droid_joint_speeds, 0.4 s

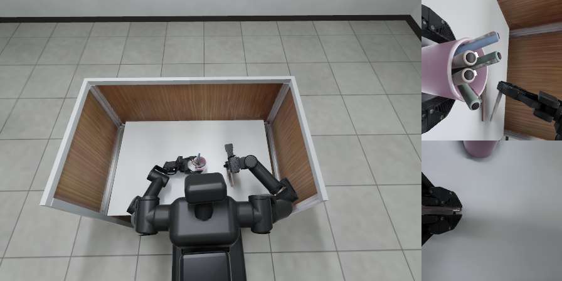R joints -20 -40 33 -114 -112 59 -77, 385 -162 75, 32 5 -94, 18 -98 1, 14. L joints -11 25 -29 -71 10 -13 -58, 403 25 38, 16 -94 -31, -99 -17 0, 88. Camera -116 -19 1400, 46 -1 -89, -2 -100 0

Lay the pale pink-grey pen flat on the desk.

[-0.32, 0.01, 0.19, 0.76, -0.03, 0.42, 0.50, 1.00, 0.00, 0.00, 0.00, 0.00, 0.00, 0.00, 0.00, 0.26]
